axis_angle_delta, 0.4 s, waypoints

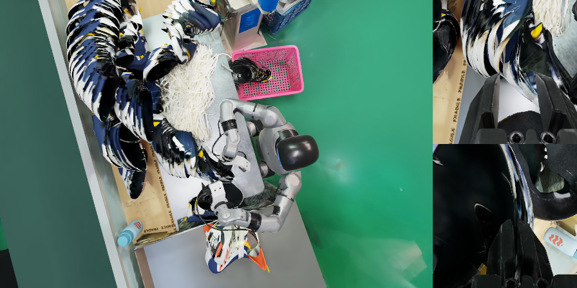R 272 32 133, 38 53 -75, 35 67 65, 3. L 338 44 260, 24 -74 -63, -97 -11 -24, 32. Camera 263 -59 1322, -1 -4 -100, -96 28 0

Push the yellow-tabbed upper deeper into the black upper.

right position: -4.8 -3.2 2.7; rotation: 0.47 0.88 -0.07 12.1; gripper: 0.0
left position: -3.1 -1.2 0.6; rotation: -0.52 0.24 -0.82 10.6; gripper: 3.2
